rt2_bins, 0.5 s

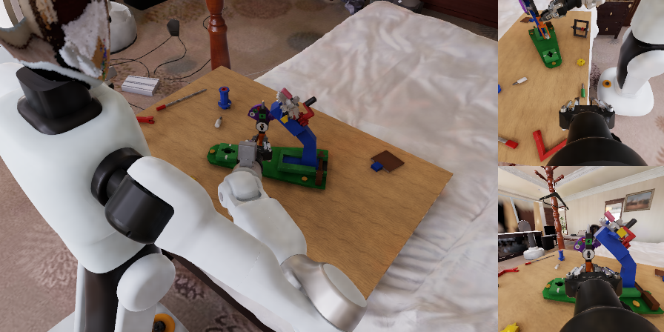R 492 -10 231, 82 52 -23, 53 -85 0, 20. L 255 303 168, 8 -50 -86, -99 -15 0, 31. Camera -198 -616 1003, 52 49 -70, 69 -72 0

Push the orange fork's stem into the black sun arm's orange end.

0 132 133 127 128 128 128 255 128 128 128 128 128 128 178
